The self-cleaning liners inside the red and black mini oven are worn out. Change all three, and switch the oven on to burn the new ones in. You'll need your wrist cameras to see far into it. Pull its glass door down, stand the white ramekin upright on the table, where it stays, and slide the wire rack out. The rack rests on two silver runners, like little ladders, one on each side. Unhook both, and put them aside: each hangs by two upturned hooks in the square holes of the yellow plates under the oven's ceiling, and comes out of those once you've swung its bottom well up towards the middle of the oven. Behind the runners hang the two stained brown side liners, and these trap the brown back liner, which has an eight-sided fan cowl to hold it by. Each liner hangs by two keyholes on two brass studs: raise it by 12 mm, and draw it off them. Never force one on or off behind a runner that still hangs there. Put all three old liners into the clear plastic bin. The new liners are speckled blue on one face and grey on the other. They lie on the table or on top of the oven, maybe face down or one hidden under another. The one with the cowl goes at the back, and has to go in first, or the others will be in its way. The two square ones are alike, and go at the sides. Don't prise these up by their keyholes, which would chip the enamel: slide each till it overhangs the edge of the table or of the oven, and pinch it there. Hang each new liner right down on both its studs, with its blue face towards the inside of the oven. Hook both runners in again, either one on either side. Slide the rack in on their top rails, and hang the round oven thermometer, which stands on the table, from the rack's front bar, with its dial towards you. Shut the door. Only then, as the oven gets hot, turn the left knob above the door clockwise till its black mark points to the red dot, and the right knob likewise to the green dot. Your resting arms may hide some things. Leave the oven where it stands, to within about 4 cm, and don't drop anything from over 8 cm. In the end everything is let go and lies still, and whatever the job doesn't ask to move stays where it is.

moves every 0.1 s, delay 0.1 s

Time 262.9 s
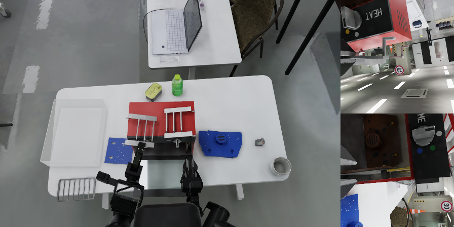C564 R513802341496514599600509503021e582767244 L466754346524497597514401494004e402768227

R498503523501501494500 L505502516498496500497
R499501524501501495500 L506502515497497499497
R499500520501501496500 L504501512498498499497
R499500517501501497500 L503500509499498500497
R499500512 L503501506
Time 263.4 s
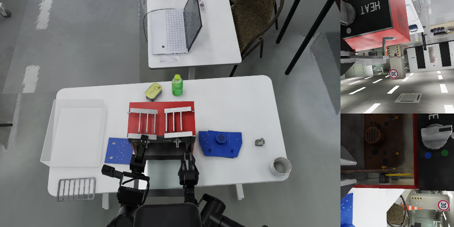C564 R512804350499513599600500501021e578769248 L467755352518501598514401498004e409772232

R499498507 L502503505
R500498503 L501505505
R500498503 L502506505
R500498503 L502505504
R500498502 L502506504
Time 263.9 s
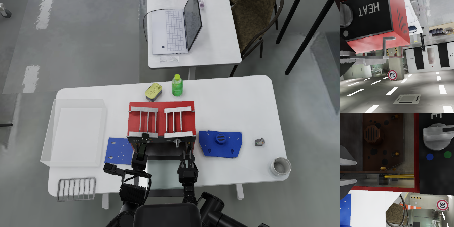C564 R511804351499513599600500501021e577769250 L468757355518501598514401498004e411773233

L502505503
L502502502
hold
hold
hold
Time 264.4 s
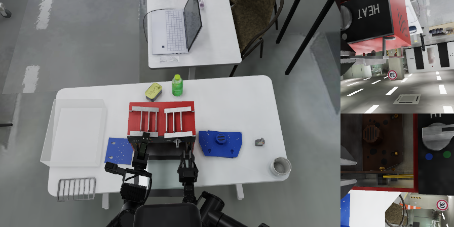C564 R511804351499513599600500501021e576769251 L469758356518501598514401498004e412773234

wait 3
R501501512 L500501500499500500514
R502502523 L500501500499500500508
R503502526500500500488 L500500500500500500505
R501502522500500500488
R501501512500501500482
R500500504500501500488
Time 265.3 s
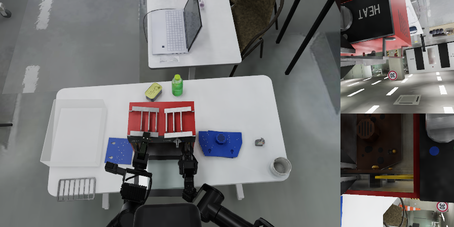C564 R511804361499512599600500501006e574770254 L469759356518501598514401499012e412773234

R500501500499500500495
R500501500499500500495
R501501500500500500495
R501498500 L498500492
R501494500 L496500485
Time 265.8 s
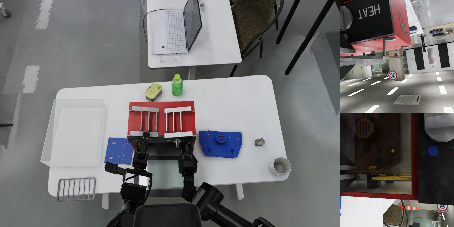C564 R511804361499513599600500501006e574770255 L469758355518501598514401498012e412773234

R500494500 L497502487
R499494500 L498502489
R498494500 L498501488
R497493501 L498502488
R498495501 L498502491
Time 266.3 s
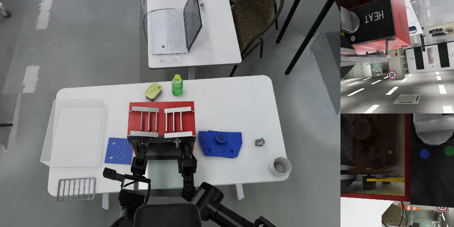C564 R510802361499513599600500501006e574769255 L468758349518501598514401498012e410772229

R497498500 L499501495
R496500500 L499501498
R494500500
R492499500
R491499500
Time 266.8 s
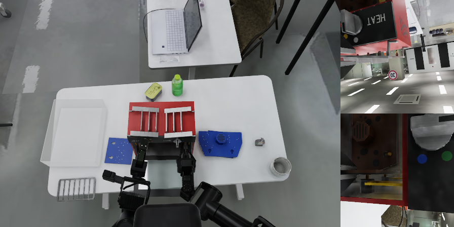C564 R509802361499513599600500501006e573770256 L467758348518501598514401498012e409771228

R492499500
R495499500
R498499500
hold
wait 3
R493498493500500503495 L493502487500506498512
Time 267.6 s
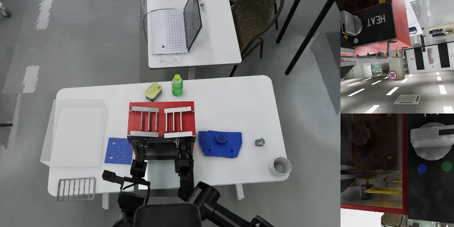C564 R507802361499513599600500501006e572770255 L467758348518501598514401499012e405769226

R487498486500499505495 L486504474500512496512
R485499484500499506495 L484505474499511498509
R488501483500498510495 L487509473499511499500
R489499482501498514495 L488512470499513498500
R492502484500498512495 L489513475499511499500
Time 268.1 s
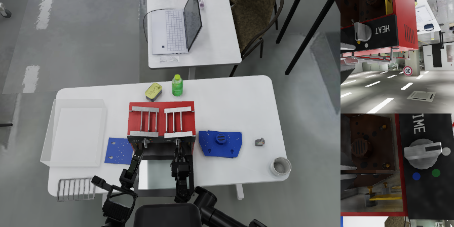C564 R502799355495511599599515504006e570771252 L462761335538499592506400496023e388757220

R493503485499498511495 L494518477499510500500
R494502485499498512495 L498524475499511499500
R493501484499497512495 L498528475498511499500
R494500485499497512495 L499529476497510500500
R495500485499497512495 L501531477498510500500
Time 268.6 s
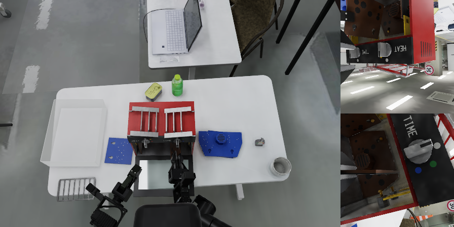C564 R498799348488510599593535508006e570772246 L461771323555498584502400496023e375743218

R496500485499497511495 L502532476498510499500e496493498
R497501489499498507495 L501523485498506500500e499497497
R498501489499497507495 L501522485498506500500
R498499488498496510495 L503525480499509499500
R499499485498495511495 L502532477498510499500
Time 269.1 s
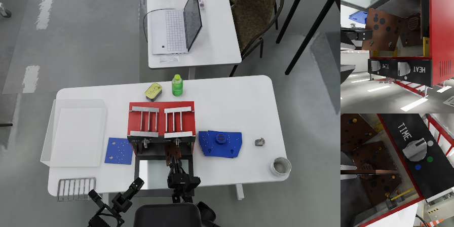C564 R496798343481510598586550511006e571772242 L463783313567498574499400498023e373739218

R500499489499497507495 L501521487499506500500
R499499487498496509495 L500509496
R497497483497494515495
R498496478497493517495
R498497477497493517495
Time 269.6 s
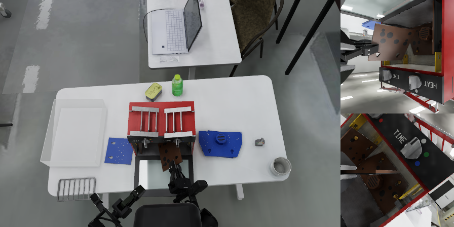C564 R495796336470508595571569516006e576770238 L463788309571499571499400500023e373739218

R498497478496492516495
R498497479496492516495
R499495481495492516495e514492485
R499496482494492516495e515491487
R501496485494492515495
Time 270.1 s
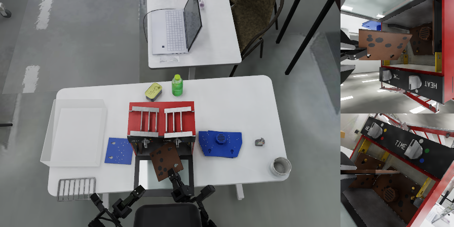C564 R493793327455505589544588517006e583767233 L463788309571499571499400499023e373739219

R500496487494491514495
R500495488493490514495
R500495489493490513495
R501495490494491512495
R501495492495492510495
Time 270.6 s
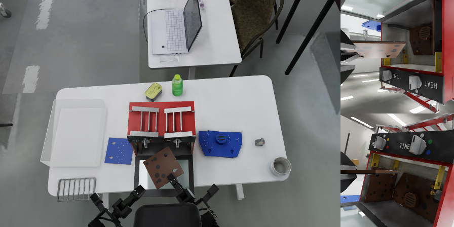C564 R492791320439503579518598510006e592761233 L463788309571499571499400499023e373739219

R502496494496493508495
R501496495496494508495
R501495495496494509495
R501494494496493509495
R502497497498496505495
